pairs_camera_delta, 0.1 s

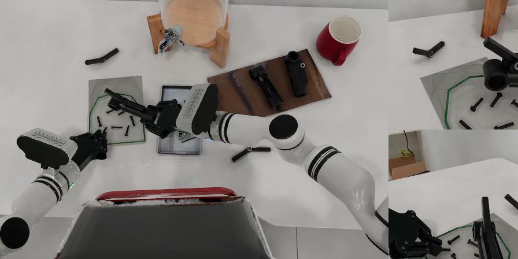R -100 -31 780, -79 -13 60, 41 -84 35, 30. L -222 14 810, 25 -47 85, 94 33 -9, 7. Camera 796, 0 -29 -96

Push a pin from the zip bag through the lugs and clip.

R: position x=+0 y=+0 z=+0 grip=-30 | L: position x=+1 y=+0 z=-1 rotation rx=+0.0 ry=+0.1 rz=-0.1 grip=-7
